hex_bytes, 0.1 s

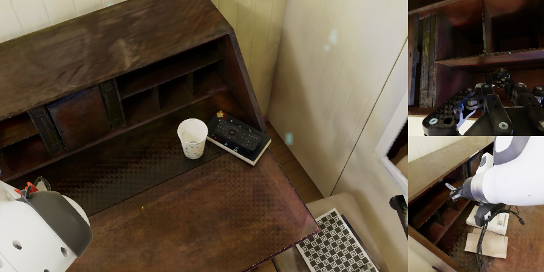R -573 1019 619, -15 49 86, -99 -1 -16, 19. Camera 1198, 0 83 56, 100 0 0

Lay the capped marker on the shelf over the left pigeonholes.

7B68038A5800800800FFF
